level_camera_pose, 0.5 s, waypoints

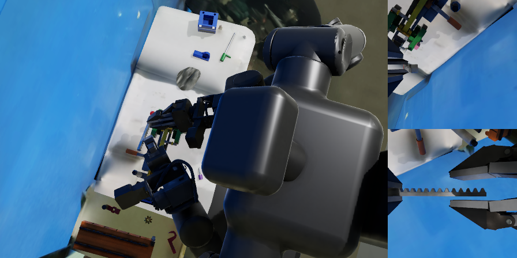R -118 985 215, -93 35 -9, -33 -72 61, 10. L -116 921 138, -34 69 64, -31 -72 62, 22. Camera 1150, 0 98 19, 100 0 0
R471746304407535491467428561010 L471730285466569564469428562022

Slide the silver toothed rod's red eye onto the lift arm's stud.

R470746304407535491467428561000 L468737291466569564469428561022
